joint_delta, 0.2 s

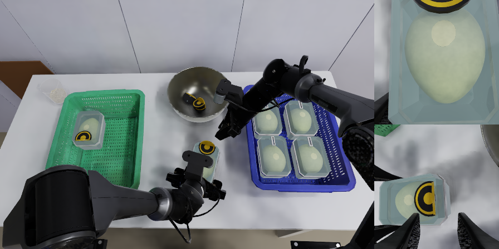R joints 18 113 -80 38 65 -66, 322 -63 130, -20 55 -81, 86 -29 -41, 36. L joints -70 112 -48 70 28 -114, 210 1 39, 49 -12 -86, -30 -95 -4, 81. Camera 1 5 728, 50 4 -87, 2 -100 -4

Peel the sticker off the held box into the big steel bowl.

R504497493505515491499 L501509496493505507487
